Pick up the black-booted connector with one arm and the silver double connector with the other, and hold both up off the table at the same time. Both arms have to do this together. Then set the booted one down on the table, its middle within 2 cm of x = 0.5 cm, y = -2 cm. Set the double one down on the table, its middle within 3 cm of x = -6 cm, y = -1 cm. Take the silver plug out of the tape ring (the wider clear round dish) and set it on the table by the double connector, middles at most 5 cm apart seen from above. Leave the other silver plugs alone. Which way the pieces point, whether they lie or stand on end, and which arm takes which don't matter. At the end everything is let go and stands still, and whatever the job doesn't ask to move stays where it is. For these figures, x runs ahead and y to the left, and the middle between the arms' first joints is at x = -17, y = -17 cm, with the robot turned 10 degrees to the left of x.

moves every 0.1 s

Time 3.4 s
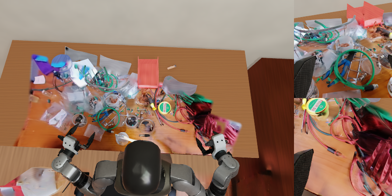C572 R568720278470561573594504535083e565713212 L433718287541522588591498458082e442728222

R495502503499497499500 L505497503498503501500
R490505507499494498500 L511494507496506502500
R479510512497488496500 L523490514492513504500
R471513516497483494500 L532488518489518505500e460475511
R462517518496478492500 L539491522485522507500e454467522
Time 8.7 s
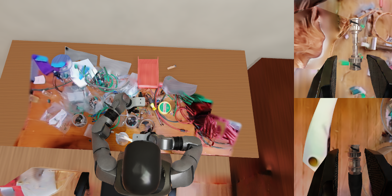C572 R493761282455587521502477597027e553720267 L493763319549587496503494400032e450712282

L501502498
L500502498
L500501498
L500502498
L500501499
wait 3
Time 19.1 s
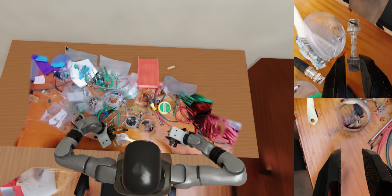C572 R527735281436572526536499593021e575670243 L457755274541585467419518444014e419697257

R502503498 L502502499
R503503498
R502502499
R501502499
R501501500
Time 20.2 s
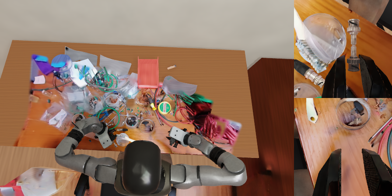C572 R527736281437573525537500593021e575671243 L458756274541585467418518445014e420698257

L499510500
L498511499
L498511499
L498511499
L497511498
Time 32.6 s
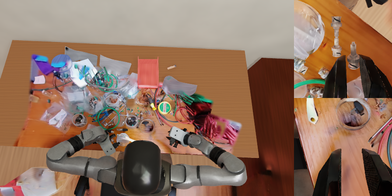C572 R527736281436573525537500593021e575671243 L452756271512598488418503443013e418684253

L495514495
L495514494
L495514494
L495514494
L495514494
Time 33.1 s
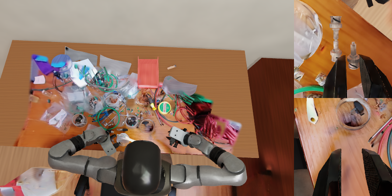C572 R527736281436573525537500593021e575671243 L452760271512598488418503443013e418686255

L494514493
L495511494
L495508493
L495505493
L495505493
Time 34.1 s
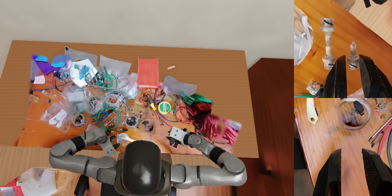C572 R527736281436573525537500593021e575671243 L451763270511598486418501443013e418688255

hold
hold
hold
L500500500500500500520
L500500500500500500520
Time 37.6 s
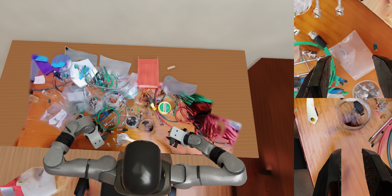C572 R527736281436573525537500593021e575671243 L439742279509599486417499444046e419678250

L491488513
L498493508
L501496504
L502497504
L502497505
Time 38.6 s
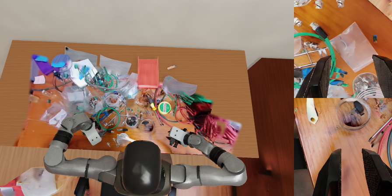C572 R527736281436573525537500593021e575671243 L438739281511598486418501443046e419679251

hold
hold
hold
hold
hold
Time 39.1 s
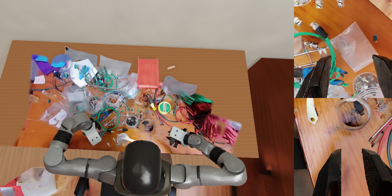C572 R527736281436573525537500593021e575671243 L438739281511599486418501443046e419679251

hold
hold
hold
hold
hold
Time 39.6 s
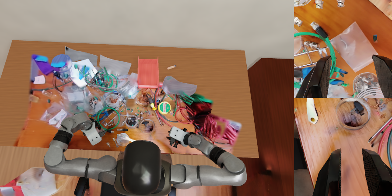C572 R527736281436573525537500593021e575671243 L438739282511599486418501443046e419679251

done
